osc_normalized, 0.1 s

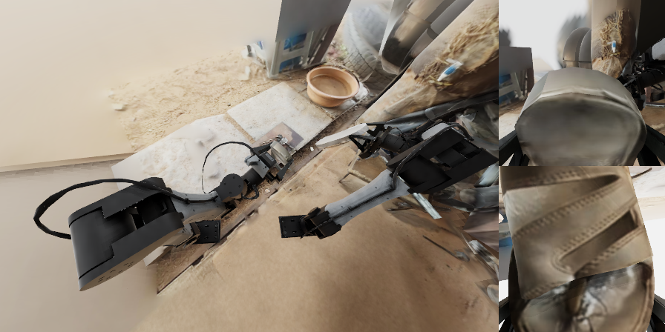R 347 -467 250, 71 63 -32, -64 76 8, 95. L 216 -98 327, 61 -77 20, -79 -61 3, 81. Camera 11 23 714, 39 -5 -92, -6 -100 3

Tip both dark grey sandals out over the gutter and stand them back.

[0.001, -0.001, -0.003, 0.000, 0.000, 0.000, -0.10, 0.000, 0.000, 0.000, 0.004, 0.000, -0.002, 0.18]
